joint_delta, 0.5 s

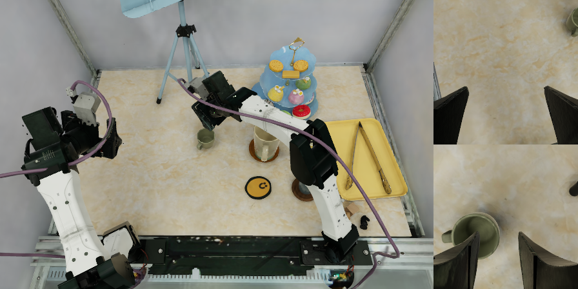R joints 42 126 111 -35 -4 -7, 418 78 100, 41 49 -77, 76 -65 -1, 42. L joints 27 55 72 -61 33 28, 248 346 272, 78 -21 -59, -25 -97 0, 87. Camera -160 12 950, 49 4 -87, 1 -100 -4

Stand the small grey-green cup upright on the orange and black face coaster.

R507520443565501497501 L500500500500500500501
